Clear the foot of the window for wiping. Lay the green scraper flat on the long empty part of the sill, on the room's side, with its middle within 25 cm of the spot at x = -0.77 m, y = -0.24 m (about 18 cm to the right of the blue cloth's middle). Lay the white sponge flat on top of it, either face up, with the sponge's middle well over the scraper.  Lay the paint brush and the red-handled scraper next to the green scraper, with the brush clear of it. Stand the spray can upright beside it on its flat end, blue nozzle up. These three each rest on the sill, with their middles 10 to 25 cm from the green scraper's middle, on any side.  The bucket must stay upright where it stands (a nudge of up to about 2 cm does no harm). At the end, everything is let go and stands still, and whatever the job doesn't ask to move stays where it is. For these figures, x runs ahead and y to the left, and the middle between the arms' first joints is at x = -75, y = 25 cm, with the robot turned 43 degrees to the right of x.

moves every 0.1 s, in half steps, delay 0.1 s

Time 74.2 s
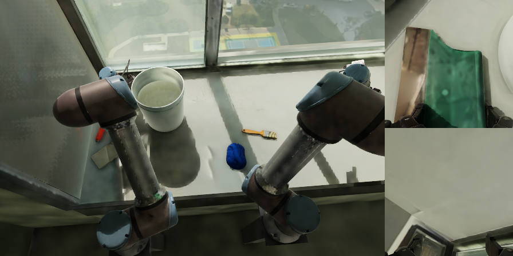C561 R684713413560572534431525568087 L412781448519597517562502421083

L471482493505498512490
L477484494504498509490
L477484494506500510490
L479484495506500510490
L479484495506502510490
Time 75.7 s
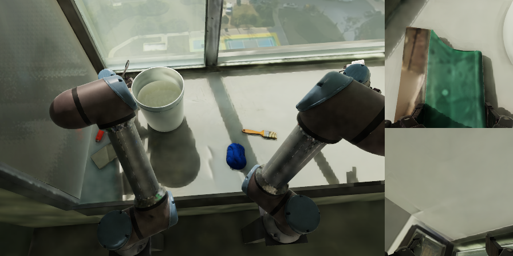C561 R684713413560572534431525568087 L404777446507597523558515420083

L490488498505504505490
L490490498503504503490
L488486499507514506490
L485482501510526509490
L487482503510524509490
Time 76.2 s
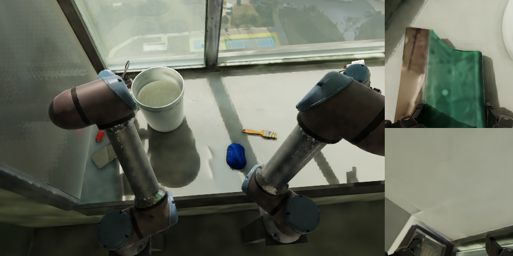C561 R684713413560572534431525568087 L403777446505597525555518419083

L491484502507520506490
L493488502505512505490
L496490501503506503490
L498492501
L498492501
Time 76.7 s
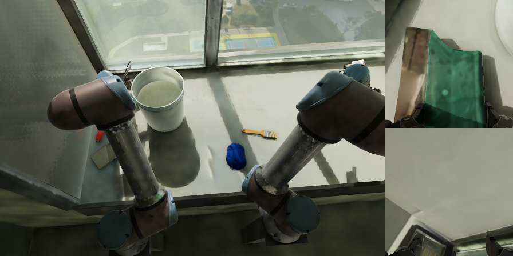C561 R684713413560572534431525568087 L402776446505596528547523415083

L498494501
L498494501
hold
hold
hold
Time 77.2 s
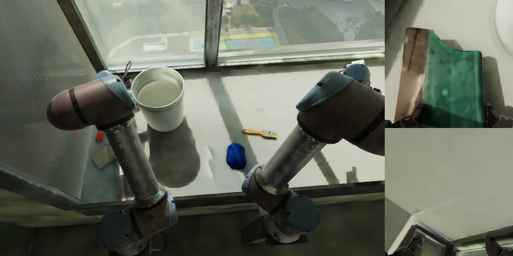C561 R684713413560572534431525568087 L401774446504596529547523415083

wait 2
L502492507500502500490
L508464527500508498490
L517418556502518499490
L532360588506530499490
L549302611509542498490
L567246621513550499490
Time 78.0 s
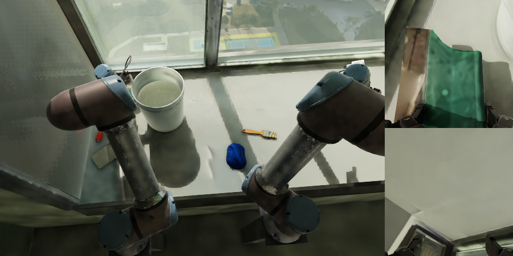C561 R684713413560572534431525568087 L403764454507595529540524411083

L557288594511542498490
L571256587513546499490
L585230574513548499490
L571280554511538498490
L586252543513542499490
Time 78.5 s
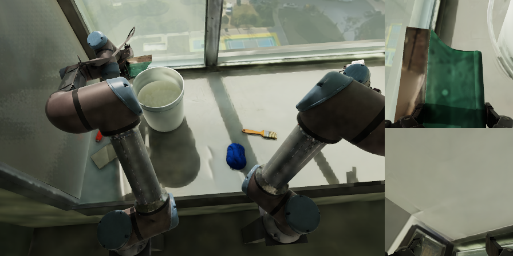C561 R684713413560572534431525568087 L414727468516593532518529406083

L592244526513542499490
L576296516510534500490
L579292505510534500490
L573316495510530500490
L562348490508526500490
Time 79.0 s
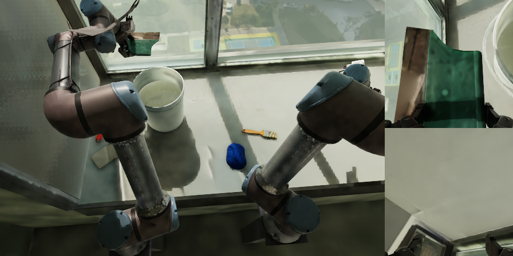C561 R684713413560572534431525568087 L425695471522592534500534406083

L545392492506518499490
L528432494504512499490
L515464497502506500490
L509482498
L504490499
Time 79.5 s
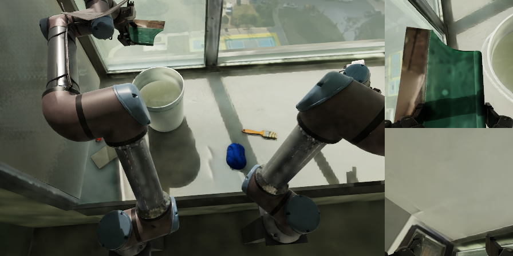C561 R684713413560572534431525568087 L430682470525591534493537407083

L502494500
L502498500
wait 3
L518510502
L569536504497502497490
L649576503493502494490
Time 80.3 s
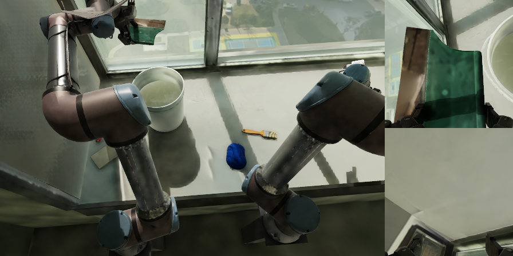C561 R684713413560572534431525568087 L432681470525591534493537407083

L744626493485504492490
L718618491487504493490
L792654468482506491490
L724620468485504494490
L802660433481506493490
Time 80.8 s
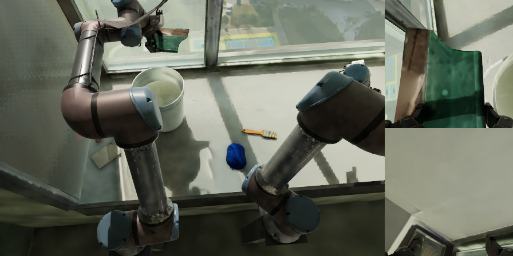C561 R684713413560572534431525568087 L466697469529592528492532405083

L734626441485504494490
L677598450488504497490
L745634407484506496490
L694608421486504497490
L792662355480506497490
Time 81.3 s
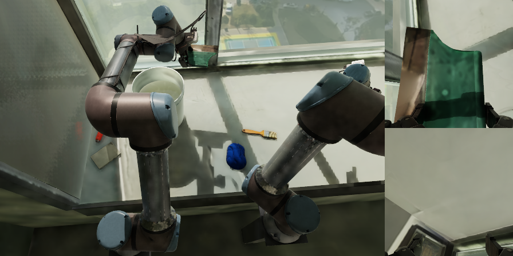C561 R684713413560572534431525568087 L501715460531593521490525404083

L732632375484504498490
L676604401488504499490
L730638340484504500490
L678610370487504501490
L750656285481506504490
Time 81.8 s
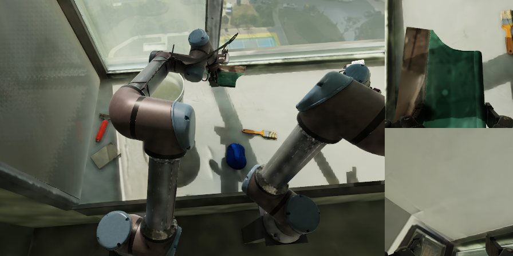C561 R684713413560572534431525568087 L531731444533594514488519402083

L695626323485504503490
L643598362487504503490
L674624301485504504490
L631598342489504503490
L670632265485504504490
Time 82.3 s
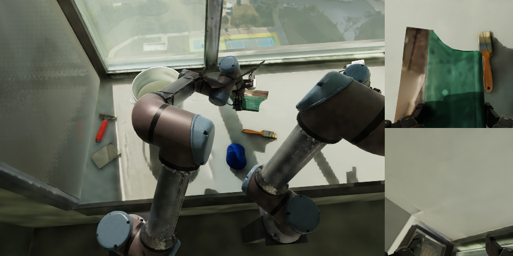C561 R684713413560572534431525568087 L560748418532595506485511402083

L628604311489504503490
L640624260486504505490
L600594314488502505490
L603604288488504505490
L587598293488504507490
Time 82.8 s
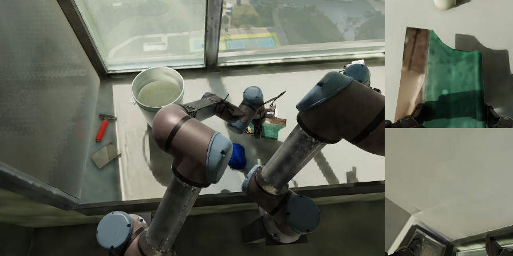C561 R684713413560572534431525568087 L583765385530596499483504402083

L570586319490502506490
L547562367493502504490
L527542416
L513526454
L504516476
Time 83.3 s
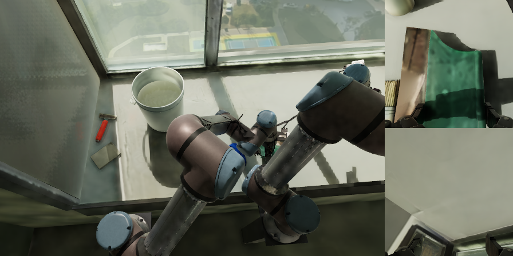C561 R684713413560572534431525568087 L592775364528596495481500402083

L501512488
L498508493
L497508497
L498504500
hold
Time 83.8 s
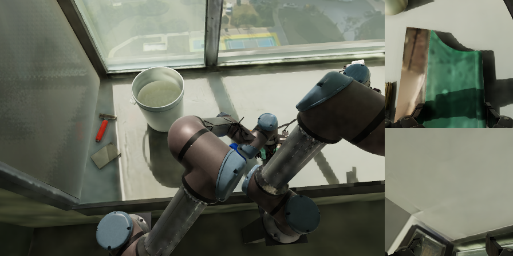C561 R684713413560572534431525568087 L592776362527596495481500402083

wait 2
L500508502
L500516502
L500516502
L501520502
L502522500
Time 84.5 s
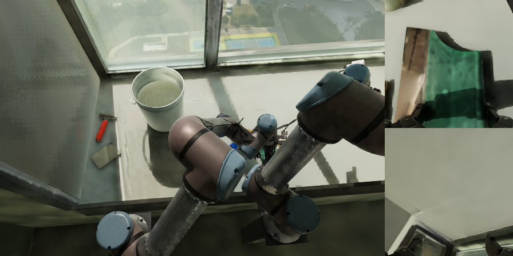C561 R684713413560572534431525568087 L591778362527596494482499402083

L502520500
L502518500
L502516500
L502512500
L502506500
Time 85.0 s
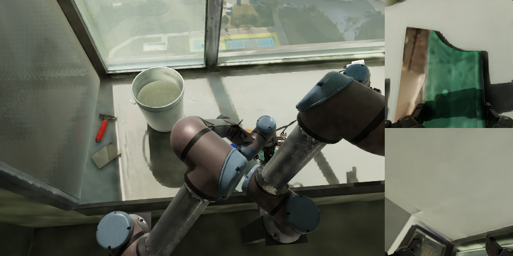C561 R684713413560572534431525568087 L591781362527596494482499402083

L502504500502500500514
L502500500502500500506
L501500502500500500506
L502498500500500500506
L502498500500500500505
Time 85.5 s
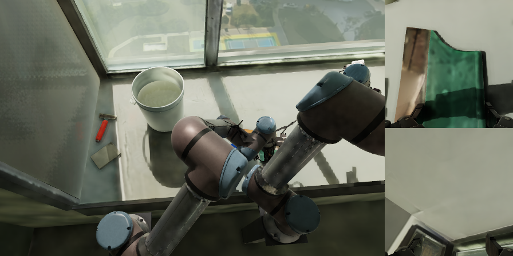C561 R684713413560572534431525568087 L591782362527596495482500402088

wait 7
L500490502
L500480502
L500470502
L501460502
L501458502
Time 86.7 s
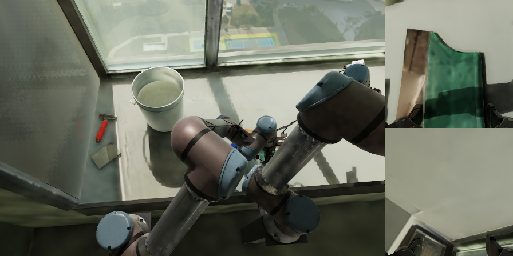C561 R684713413560572534431525568087 L592780362527596494482499402088

L501460502
L501468502
L501478502
L501484502
L500490502
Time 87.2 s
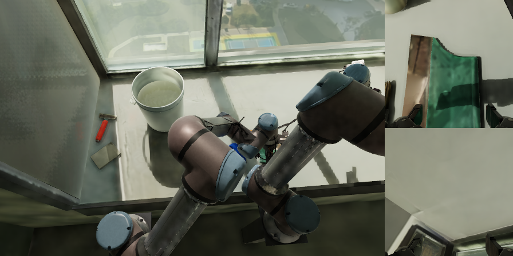C561 R684713413560572534431525568087 L592775362527596494482499402088

L500492502
L500494502
L500498500
hold
hold
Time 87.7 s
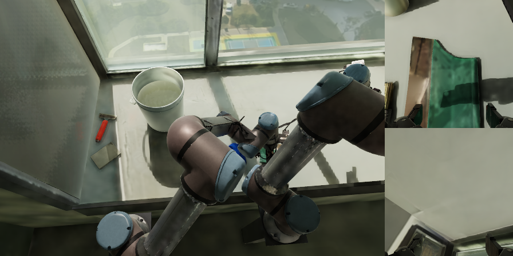C561 R684713413560572534431525568087 L592774362527596495482500402088

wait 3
L490492514
L459462552502494500500
L409420605506490501500
L342366661507482504500
L357382640507484504500
L297344669509480506500
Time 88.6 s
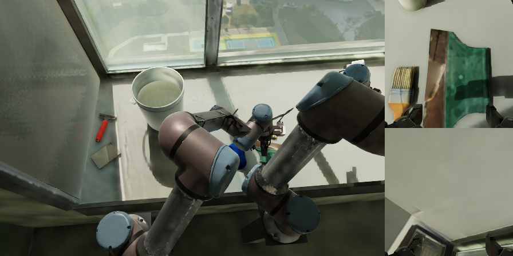C561 R684713413560572534431525568087 L580764376526596498486502401088

L340382624505484505500
L271344648507478506500
L319378611505482505500
L242338623506476508500
L295374588507482506500
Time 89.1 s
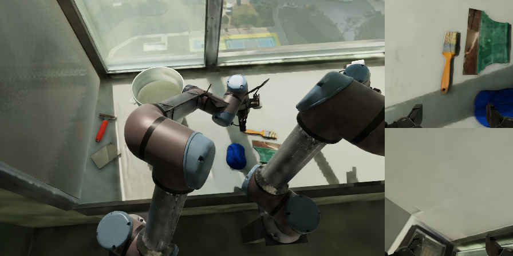C561 R684713413560572534431525568087 L551744396523597504496505400088

L219338590506476510500
L281374562504482507500
L210342551506476510500
L277380530504482507500
L218354508503476511500
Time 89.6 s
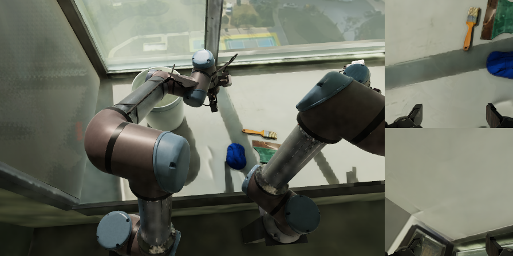C561 R684713413560572534431525568087 L513722408519598510507508401088

L285390497502480509500
L237370471502476511500
L303404471502482509500
L271390445502478509500
L262386422502476511500
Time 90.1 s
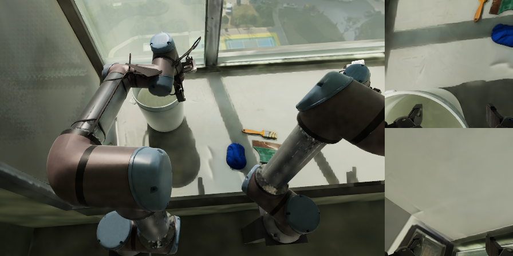C561 R684713413560572534431525568087 L478704407512598513517511402088

L309410431500480508500
L316414417500480508500
L345428417498484508500
L378444427499486506500
L416460447499490504500
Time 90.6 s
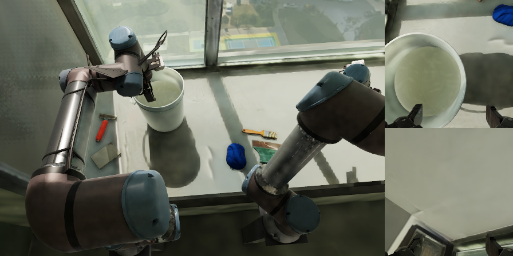C561 R684713413560572534431525568087 L449690395507599514527512404088

L451476465500494502500
L474488481
L488494491
L495498495
hold
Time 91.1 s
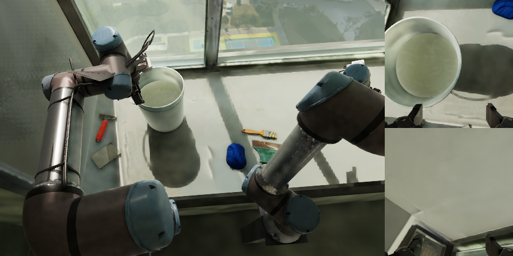C561 R684713413560572534431525568087 L443687391505599514529512405088

hold
hold
L490510506498496501500
L463534526492486506500
L419572553485468513500
L369618582476450521500
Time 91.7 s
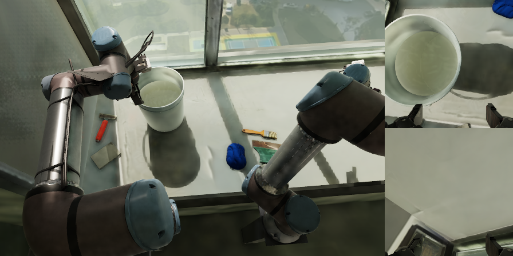C561 R684713413560572534431525568087 L440690392504599512532510406088

L321668603470432530500
L348644585475444525500
L321680586472434532500
L300714579470426538500
L336676559476440531500
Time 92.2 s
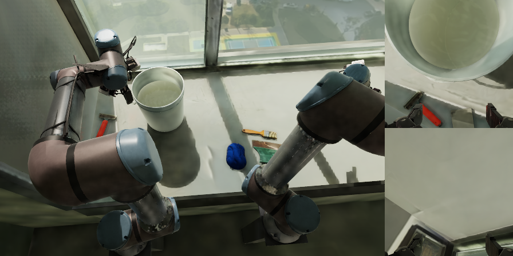C561 R684713413560572534431525568087 L419710404490599498557504418088

L315710552474434539500
L364658533483452529500
L348688525481446537500
L341708513480444540500
L371670506484454533500
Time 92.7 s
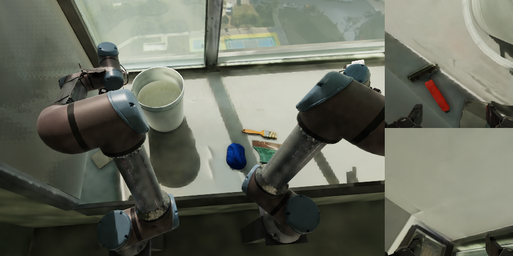C561 R684713413560572534431525568087 L392741411474594479580508441088

L373678498485456536500
L389662490488460534500
L410636489489468528500
L436596491493478521500
L460560494495486513500
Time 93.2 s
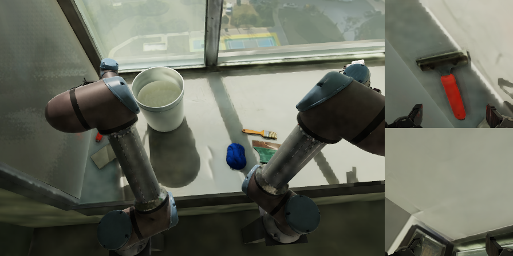C561 R684713413560572534431525568087 L374765410465587465589519458088

L480532497499494506500
L490518500
L496510501
L498506501
L500504502
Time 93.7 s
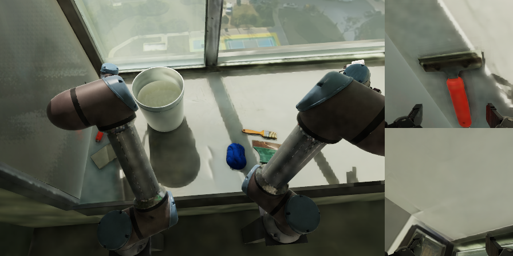C561 R684713413560572534431525568087 L372769410463586464589521460088

hold
hold
hold
hold
hold
L500510500500500500474
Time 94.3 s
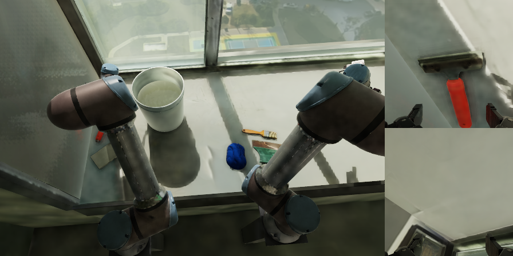C561 R684713413560572534431525568087 L372769410463586464589521460088

L499522498500500500474
L499534498500500500472
L499540498
L499536496500500500484
L499534496
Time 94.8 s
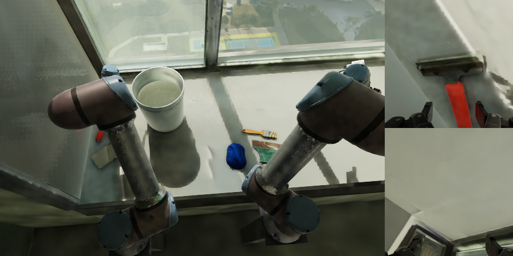C561 R684713413560572534431525568087 L372773410463586464589521460061

L499532496
L499530496
L499528498
L500522498
L500514498
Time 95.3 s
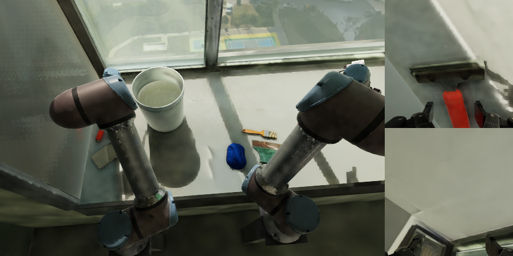C561 R684713413560572534431525568087 L371777410463586464589521460060

L500508498500500500460
L500504498500500500460
L500502498500500500460
hold
L500502498498500500468
